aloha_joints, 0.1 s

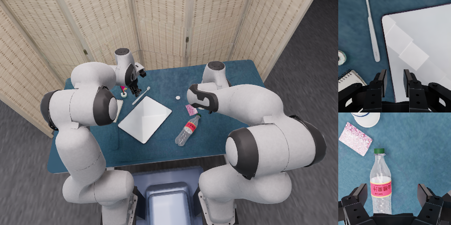R joints 11 -16 -8 -151 -2 136 1, 413 -223 209, 1 1 -100, -65 -76 -2, 68. L joints 1 17 -9 -119 2 136 -7, 580 172 159, 1 -2 -100, -73 -68 1, 24. Camera -166 -17 1122, 52 -1 -85, -5 -100 -2
[0.022, 0.296, -0.152, -2.084, 0.037, 2.382, -0.114, 0.29, 0.193, -0.271, -0.135, -2.638, -0.037, 2.381, 0.009, 0.80]

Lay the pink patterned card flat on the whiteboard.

[-0.024, 0.453, -0.119, -1.919, 0.071, 2.364, -0.257, 0.28, 0.213, -0.169, -0.150, -2.598, -0.045, 2.433, -0.125, 0.80]
